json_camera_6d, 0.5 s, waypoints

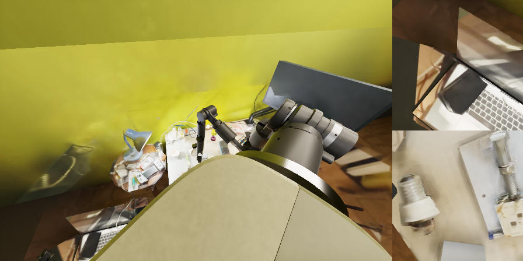R 29 181 915, 0 75 66, 15 -65 74, 73. L -677 545 552, -56 12 82, 66 -53 53, 78. Base. Head -49 46. Camera 876, 0 -70 -72
{"right": {"position": [0.029, 0.181, 0.915], "rotation": [-0.989, -0.097, 0.114, 0.150, -0.652, 0.743], "gripper": 0.073}, "left": {"position": [-0.677, 0.545, 0.552], "rotation": [-0.503, -0.836, -0.219, 0.659, -0.535, 0.529], "gripper": 0.078}, "base": [0.000, 0.000, 0.000], "head": [-0.851, 0.799]}

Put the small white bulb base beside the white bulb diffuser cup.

{"right": {"position": [0.065, 0.223, 0.874], "rotation": [-0.989, 0.120, -0.088, -0.144, -0.630, 0.763], "gripper": 0.074}, "left": {"position": [-0.677, 0.545, 0.552], "rotation": [-0.502, -0.837, -0.219, 0.661, -0.534, 0.528], "gripper": 0.078}, "base": [0.000, 0.000, 0.000], "head": [-0.850, 0.799]}
